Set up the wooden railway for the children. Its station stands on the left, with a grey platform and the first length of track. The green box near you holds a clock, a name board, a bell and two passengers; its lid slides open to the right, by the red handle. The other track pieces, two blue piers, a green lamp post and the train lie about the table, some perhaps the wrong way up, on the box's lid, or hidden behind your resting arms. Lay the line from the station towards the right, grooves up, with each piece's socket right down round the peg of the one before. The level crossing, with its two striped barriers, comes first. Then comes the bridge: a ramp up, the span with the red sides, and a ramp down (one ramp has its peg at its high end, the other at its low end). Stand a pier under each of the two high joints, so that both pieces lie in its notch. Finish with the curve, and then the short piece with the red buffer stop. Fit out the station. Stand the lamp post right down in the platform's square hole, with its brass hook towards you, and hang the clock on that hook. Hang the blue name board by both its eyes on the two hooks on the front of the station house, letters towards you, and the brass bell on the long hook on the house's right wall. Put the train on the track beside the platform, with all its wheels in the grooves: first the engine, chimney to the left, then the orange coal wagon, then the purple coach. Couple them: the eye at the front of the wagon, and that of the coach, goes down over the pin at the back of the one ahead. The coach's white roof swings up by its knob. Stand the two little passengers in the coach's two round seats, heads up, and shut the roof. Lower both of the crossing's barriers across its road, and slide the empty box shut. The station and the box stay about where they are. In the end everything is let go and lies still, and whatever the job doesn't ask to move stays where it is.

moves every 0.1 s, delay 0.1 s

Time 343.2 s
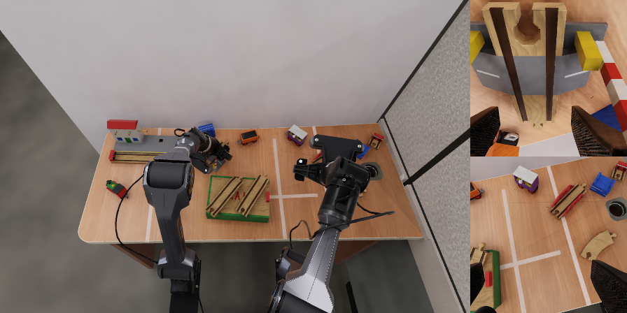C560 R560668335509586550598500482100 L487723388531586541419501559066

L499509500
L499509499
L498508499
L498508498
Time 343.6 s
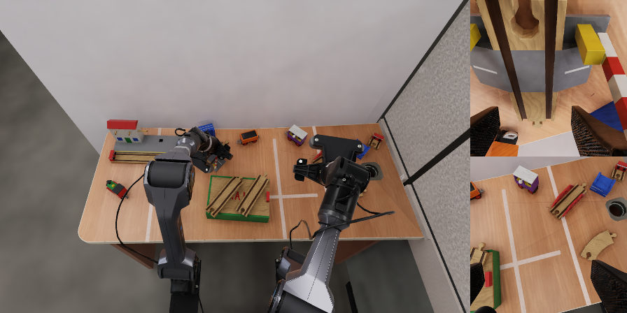C560 R560668335509586550598500482100 L488723389531586541419501559066

L498507497
L498507497499500501461
L498507496499500501461
L498507496498500501475
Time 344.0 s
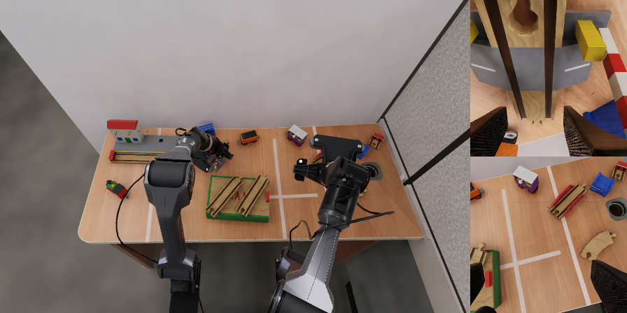C560 R560668335509586550598500482100 L488723390531585542419500559042

L498506495498500501494
L498507495
L498507495
L498506495
L498506495
L498506495
L498506495
L498506495
L498506495
L498506495
L498506495
L499506495
L499506495
L499506495
L498506495
L499506495
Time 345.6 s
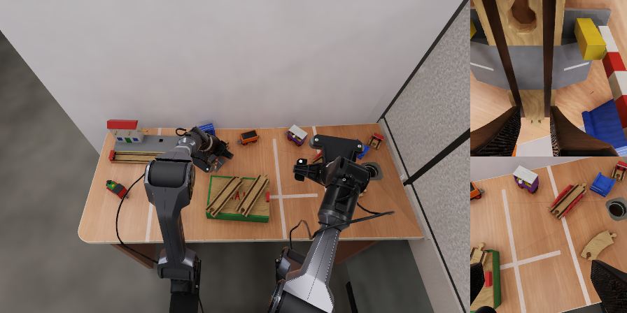C560 R560668335509586550598500482100 L488723390531585542419500559027

L499506495
L498506495498500501539
L499506495498500500539
L499506495498500500524
L499506495498501501505
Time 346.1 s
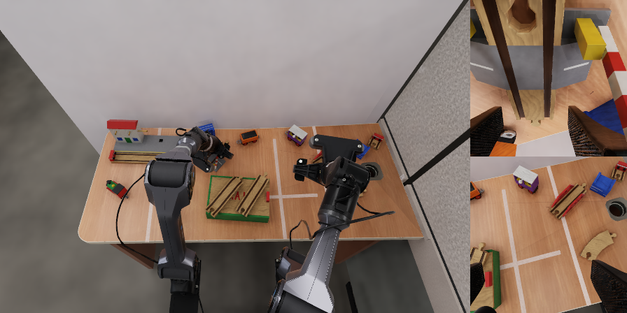C560 R560668335509586550598500482100 L488723390530585542419500559062

L498506495
L499506495
L499506495
L495496490
L491485485
L487473478
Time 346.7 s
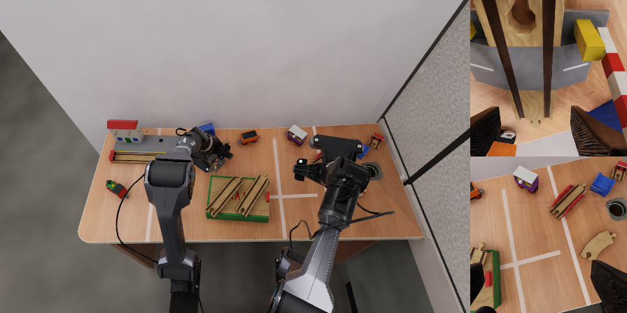C560 R560668335509586550598500482100 L487723389530586542419499558065

L485460476
L491461485
L497469495502499497500
L501480499502499497500
